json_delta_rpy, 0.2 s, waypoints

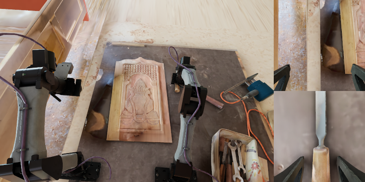R 577 -282 14, 35 -3 -93, -8 -100 0, 49. L 276 274 307, 47 0 -88, 0 -100 0, 90. Camera -90 -30 874, 55 2 -83, 7 -100 3

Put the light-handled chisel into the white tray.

{"right": {"position": {"x": -1.5, "y": 0.2, "z": -4.0}, "rotation": {"roll": 0.2, "pitch": 0.9, "yaw": 0.0}, "grip": 0.08}, "left": {"position": {"x": 0.0, "y": -0.1, "z": 0.0}}}
